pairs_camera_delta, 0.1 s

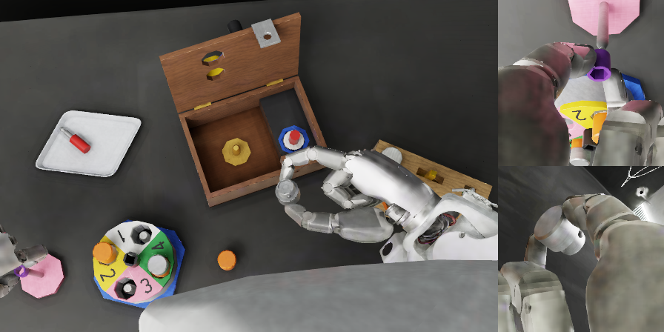R 49 34 687, -94 19 27, 10 94 -32, 26, tips -46 -81 195, -45 -114 195, -22 -77 97, -3 -81 91, 17 -86 82. L -317 147 798, 0 29 96, 60 -76 23, 12, tips -39 91 190, -39 111 191, -17 81 98, 1 83 91, 21 85 83. Camera 899, 0 -27 -96

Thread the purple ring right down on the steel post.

R: position x=+0 y=+0 z=+0 grip=-26 thumb thumb_x=+0 thumb_y=+0 thumb_z=+0 index index_x=+0 index_y=+0 index_z=+0 ring ring_x=+0 ring_y=+0 ring_z=+0 | L: position x=-1 y=+0 z=+4 rotation rx=+0.7 ry=+0.7 rz=-0.2 grip=-12 middle middle_x=+0 middle_y=+0 middle_z=+0
